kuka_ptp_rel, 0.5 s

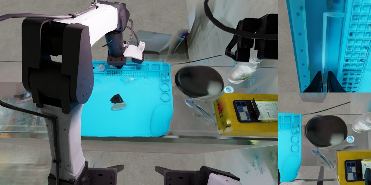R joints -13 77 98 -84 -7 -11, 275 -225 303, 46 1 -89, -1 -100 -2, 98. L joints -11 130 103 -63 0 77, 427 96 20, 0 1 -100, -100 -4 0, 9. Camera 64 5 550, 41 1 -91, 3 -100 0

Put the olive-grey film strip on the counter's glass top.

L: PTP_REL {A1 -0.41, A2 -0.54, A3 5.03, A4 -5.29, A5 -0.45, A6 -0.77}
L: GRIP(7.9)
